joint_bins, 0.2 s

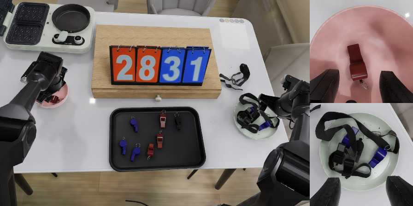R joints -34 98 -80 2 57 -2, 338 -508 149, 25 -16 -95, -53 -85 0, 51. L joints -9 128 -104 14 65 -78, 463 263 64, 11 24 -96, 89 -46 -1, 42. Camera -9 -8 869, 47 -11 -88, -6 -99 10

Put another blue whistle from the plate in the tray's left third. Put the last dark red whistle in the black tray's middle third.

124 141 119 126 133 157 98 128 128 128 128 128 128 129
